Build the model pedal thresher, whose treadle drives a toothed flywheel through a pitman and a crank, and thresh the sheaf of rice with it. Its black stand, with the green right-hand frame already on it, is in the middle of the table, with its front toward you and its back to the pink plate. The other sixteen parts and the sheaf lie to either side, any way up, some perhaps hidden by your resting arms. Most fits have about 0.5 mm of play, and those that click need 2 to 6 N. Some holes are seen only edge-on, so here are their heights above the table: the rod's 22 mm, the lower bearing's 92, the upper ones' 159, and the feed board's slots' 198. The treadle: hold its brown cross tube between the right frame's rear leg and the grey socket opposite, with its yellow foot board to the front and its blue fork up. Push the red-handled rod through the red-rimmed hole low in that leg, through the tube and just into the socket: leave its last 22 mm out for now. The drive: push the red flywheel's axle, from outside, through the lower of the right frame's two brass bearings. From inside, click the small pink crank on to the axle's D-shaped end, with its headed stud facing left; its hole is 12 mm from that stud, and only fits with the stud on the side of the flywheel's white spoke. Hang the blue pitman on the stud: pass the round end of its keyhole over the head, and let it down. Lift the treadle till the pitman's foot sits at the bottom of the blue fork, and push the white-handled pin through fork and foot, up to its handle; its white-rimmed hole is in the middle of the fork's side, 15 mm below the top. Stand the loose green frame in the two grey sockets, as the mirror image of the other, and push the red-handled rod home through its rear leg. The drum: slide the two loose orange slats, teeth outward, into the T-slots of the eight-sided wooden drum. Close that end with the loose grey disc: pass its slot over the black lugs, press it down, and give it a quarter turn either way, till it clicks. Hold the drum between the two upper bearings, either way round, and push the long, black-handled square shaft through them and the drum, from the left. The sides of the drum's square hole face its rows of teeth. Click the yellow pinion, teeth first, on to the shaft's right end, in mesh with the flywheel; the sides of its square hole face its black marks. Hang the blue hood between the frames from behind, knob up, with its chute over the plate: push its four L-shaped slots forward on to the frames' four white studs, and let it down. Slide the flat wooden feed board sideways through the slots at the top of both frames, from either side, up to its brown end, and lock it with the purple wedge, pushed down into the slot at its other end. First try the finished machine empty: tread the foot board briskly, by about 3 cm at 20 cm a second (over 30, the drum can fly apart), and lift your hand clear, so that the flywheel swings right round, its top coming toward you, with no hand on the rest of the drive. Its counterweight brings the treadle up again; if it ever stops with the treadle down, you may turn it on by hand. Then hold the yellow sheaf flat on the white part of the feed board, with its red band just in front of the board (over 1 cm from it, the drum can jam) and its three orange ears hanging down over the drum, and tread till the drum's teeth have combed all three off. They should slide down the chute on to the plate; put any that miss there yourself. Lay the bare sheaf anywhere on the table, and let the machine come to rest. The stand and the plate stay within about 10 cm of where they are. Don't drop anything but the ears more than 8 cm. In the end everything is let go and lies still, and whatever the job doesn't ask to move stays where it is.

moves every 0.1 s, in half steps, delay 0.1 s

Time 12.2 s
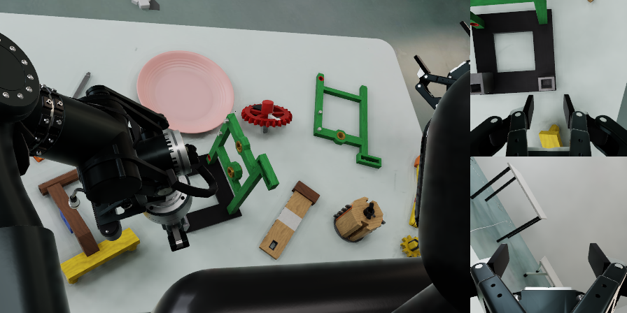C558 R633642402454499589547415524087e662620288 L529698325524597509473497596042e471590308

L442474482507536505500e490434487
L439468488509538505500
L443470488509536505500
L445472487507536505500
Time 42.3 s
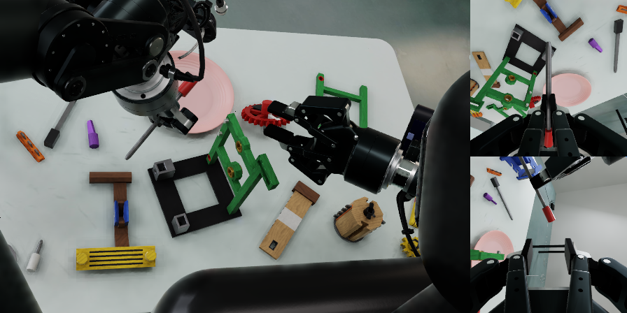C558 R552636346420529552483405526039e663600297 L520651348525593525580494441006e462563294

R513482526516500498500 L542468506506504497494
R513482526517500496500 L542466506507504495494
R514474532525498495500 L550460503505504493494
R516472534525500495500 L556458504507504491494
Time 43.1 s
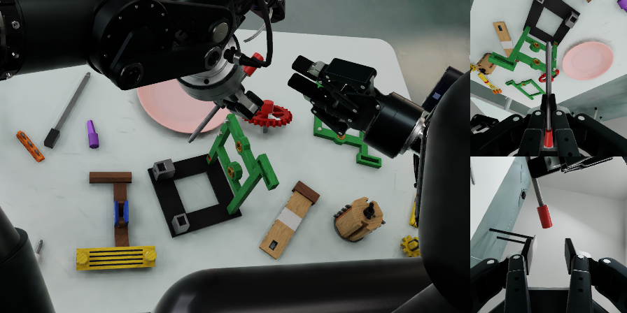C558 R557625358418515555474404487039e664596296 L537638348535589530577491437006e469557294

R494502499520482487500
R493508495512486487500
R491510493510488487500
R493508495505492493500
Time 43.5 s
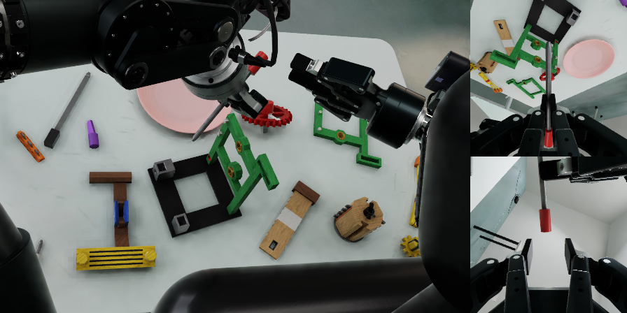C558 R556626357413516547468409473039e663596297 L537638349535589531577492437006e469557294

R495508493503494494500
R493512491503492492500 Le507490495
R493512489503490492500 Le509490495
R497508496503494496500
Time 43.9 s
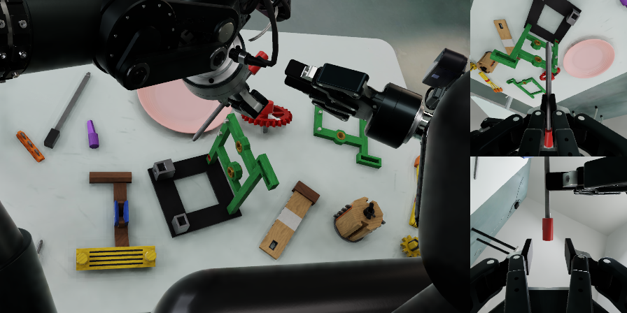C558 R554627355412519543466411469039e663595297 L537638348534589531577492437006e470556294

R498504500
hold
hold
hold
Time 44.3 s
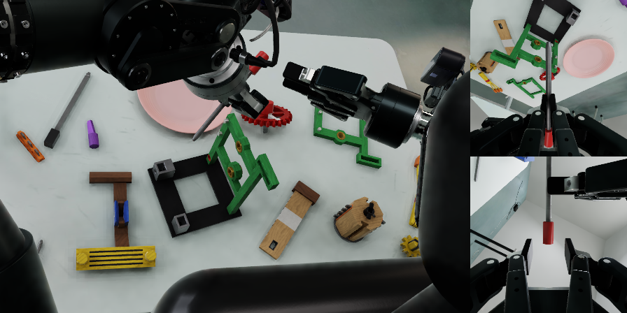C558 R554627355411519542466412468039e663595298 L537638348535589531577492437006e470556293

hold
hold
hold
R487506506
R474510511498502502500
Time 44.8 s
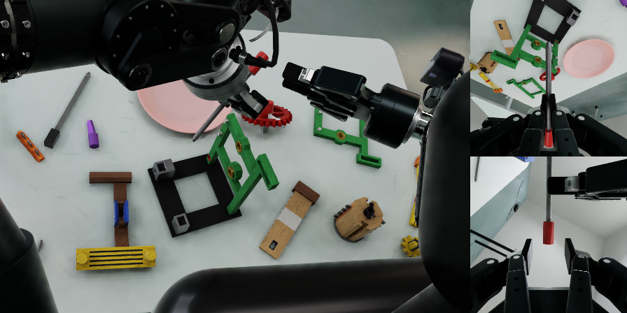C558 R553628356412519543465412468039e662596299 L537638348535589531577492437006e470555293

R477506507
R481504506498498502500
R483506508
R481506506498500502500
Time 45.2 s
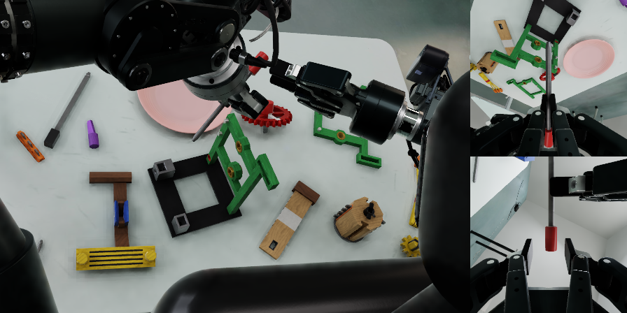C558 R549630357411519542466411469039e660599302 L537638348535589531577492437006e470555293

R483504504
R488502502
R489502505
R487500506
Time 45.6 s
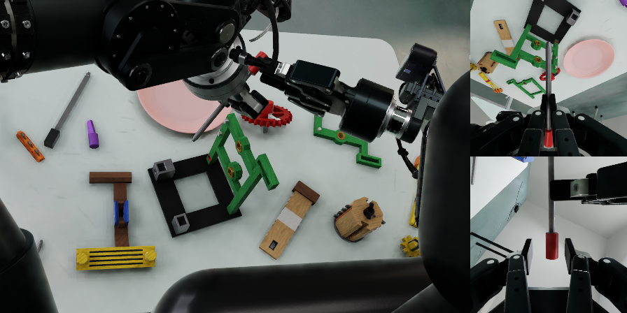C558 R547631358412519543467411470039e658600305 L537638348535589531577492437006e470555293

R487500506
R492500503
R496498501500500502461
R498498502500500502461
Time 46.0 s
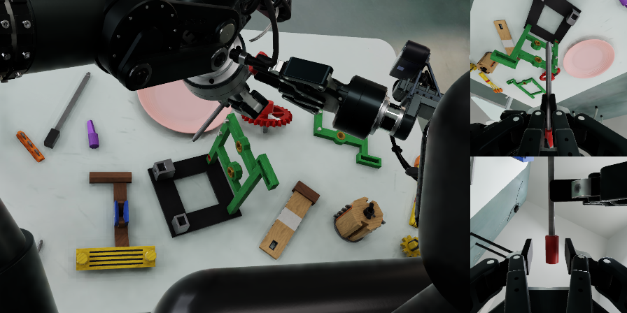C558 R545631359411518543467410470025e657601306 L537638348535589531577492437006e470555293

R500500500500500500475
R502502502498500500486
R502502502498500500486
R502502500500500500486
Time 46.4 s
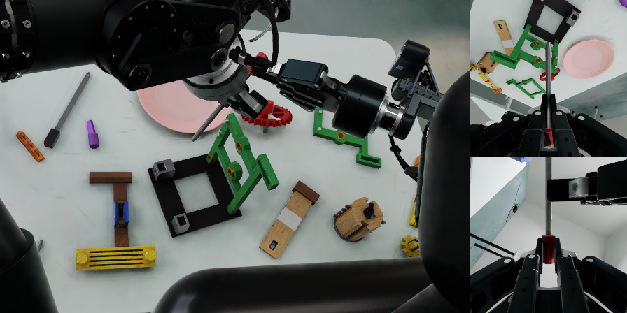C558 R545630359411518542468410470015e657601306 L537638348534589531577492437006e470555293

hold
hold
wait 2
L500500500500500498514
L500500500500500500512
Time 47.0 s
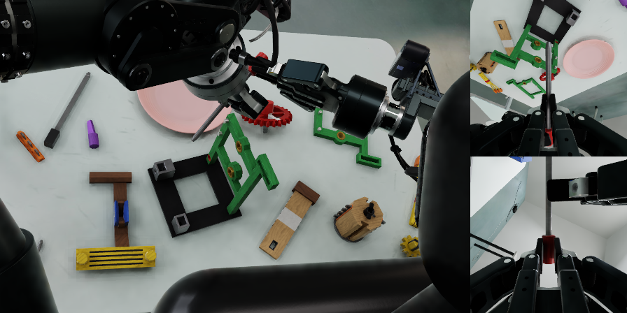C558 R545631359411518542468410470015e657601306 L537638348535589531577492437008e470555293

L500500500500500500509
R498494500
R498496500 L497500504
R498496500
R498496500 L491482495
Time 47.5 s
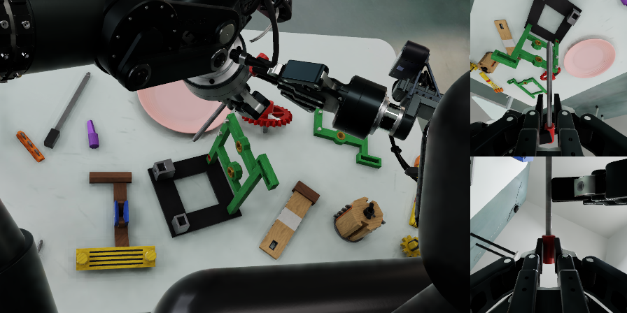C558 R545631359411518543467410471015e657601306 L538638348535588531577492437017e470555292

L484464488
L482452485
L484450484
L491470491
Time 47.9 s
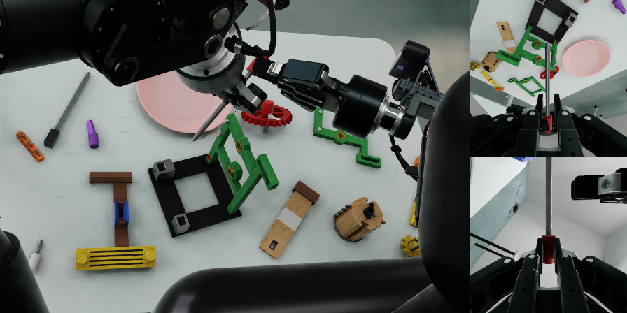C558 R545631359411518542468410470015e657601306 L534630346534589531577492437017e467553289

L498488498
hold
hold
R516508514498504498490 L488516502502500502527
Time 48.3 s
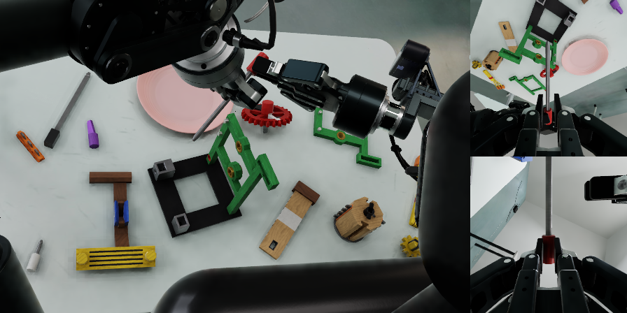C558 R545631359411518542468410470015e657601306 L533629345535588531577492437017e466552288

R534514529494508497490 L475534507503500504527
R551520541493514495490 L465552503503504504517
R559526542491516495490 L464558501505508507500
R558528536491514495490 L466556497503506506500
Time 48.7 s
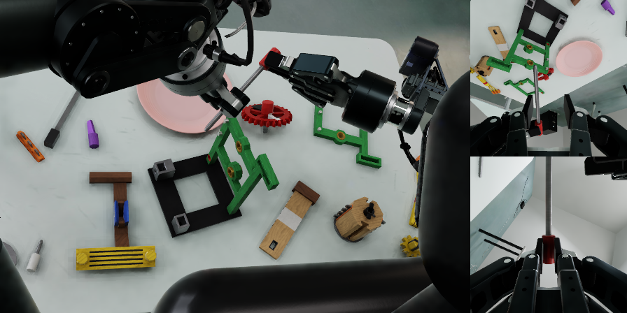C558 R553634366415522548464410477015e659600304 L527637347532588534575498434043e463555289

R558532530489514494490 L468558496501510506500
R561536526486514496490 L470562496499516506500
R565540527484514496490 L469566494499518506500
R542526518490508497490 L480542495499510504500
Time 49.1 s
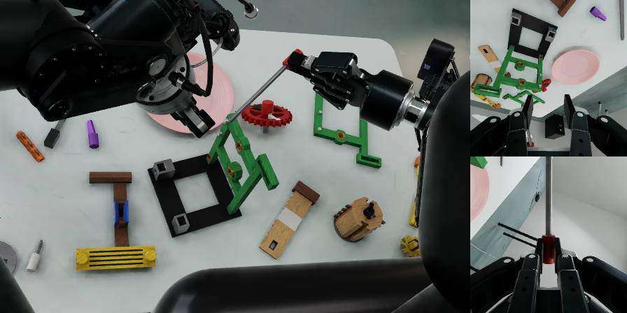C558 R565640372420529553460409489015e661598301 L521648347531589533567503426043e459561291

R541530510488510496490 L480540497496512503500
R552542507482512496490 L477550503497520506500
R563552509478514495490 L469564504497518508500
R540532505488508496490 L482540500496510503500
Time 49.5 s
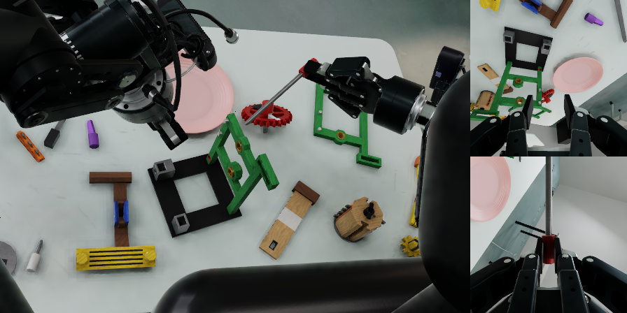C558 R574647374425536555458409502015e662598298 L517658347531591528558505418043e458565293

R534538499486508498490 L480542501495512505500
R542550491480510499490 L471554508497520508500
R550558491476512497490 L465564505495520507500
R542560488476512497490 L467564508495518507500
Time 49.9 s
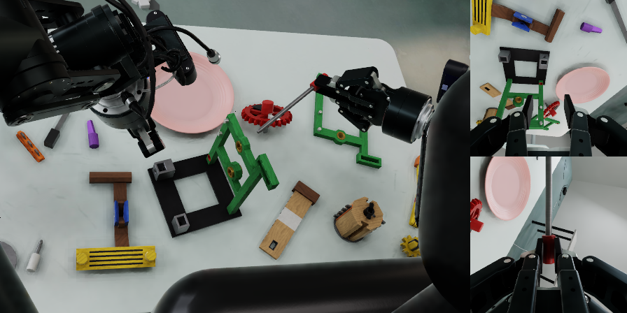C558 R581655373429544555458411516015e663598297 L512667348531593522547505412043e459570297

R536562485476512499490 L467568506495520507500
R535562482476510499490 L467566504495520507500
R526566483476510499490 L466566501493520507500
R521572483474512498490 L467568502493520507500
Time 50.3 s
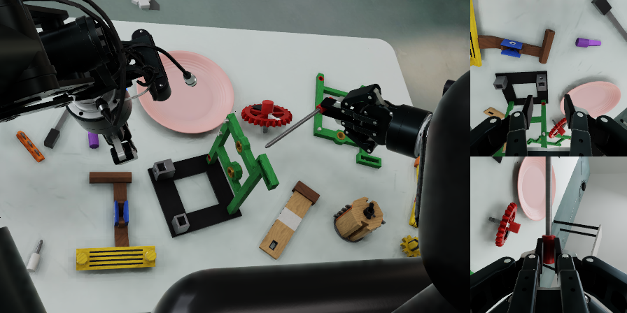C558 R588667370433553552459415534015e664599296 L505680349529595514532504406043e461577301

R517572480476510499490 L468566500495518507500
R512572489480510497490 L475560495495518505500
R505576495480512497490 L477554493496516503500
R499578496480512499490 L479554493496516503500
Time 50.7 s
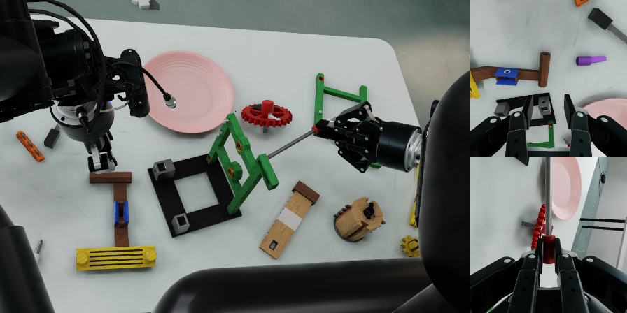C558 R590681369438561549462422550015e662604298 L500691349527596508519502402043e464584305

R499550496488506498490 L487534494498508502500
R495548507492508497490 L491526495498506502500
R491560521492514497490 L490526497498508502500
R487570520490514499490 L489530492498508502500
